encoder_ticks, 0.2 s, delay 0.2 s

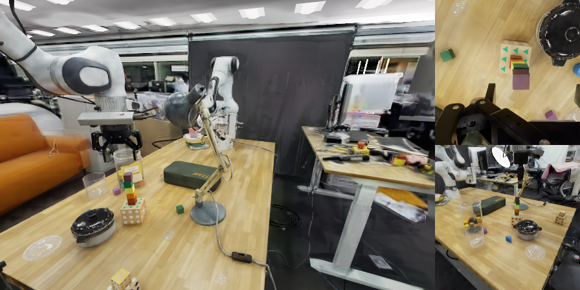R joints 15 6 -7 -129 2 135 -37, 524 78 260, -1 0 -100, -68 73 1, 87. Camera 200 -494 515, 82 47 -32, 50 -86 2
2224,2114,1967,577,2065,3582,1625,87

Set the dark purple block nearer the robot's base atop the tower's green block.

2224,2014,1967,486,2050,3574,1635,88
